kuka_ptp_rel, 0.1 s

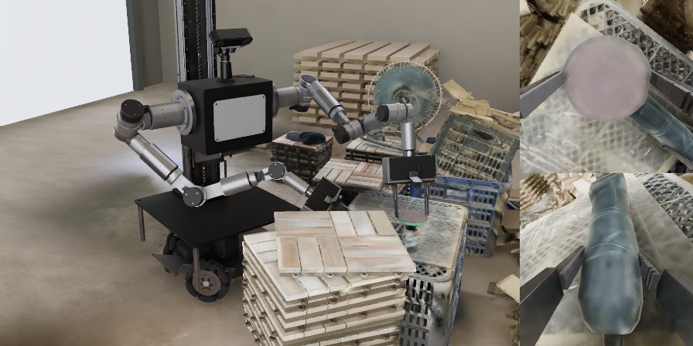R joints 138 -115 -136 -59 -1 52 47, 570 182 416, 70 50 -50, 37 -86 -35, 50. L joints -156 -98 113 -49 -20 95 2, 736 252 500, 28 -13 -95, -45 -89 -1, 91. Torso joints 124. Base. Camera 1622 -979 1153, -76 56 -34, 59 81 0

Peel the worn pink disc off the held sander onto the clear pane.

R: GRIP(8.6)
L: PTP_REL {A1 0.12, A2 0.01, A3 0.00, A4 -0.03, A5 0.06, A6 -0.07, A7 0.00}
L: GRIP(92.0)
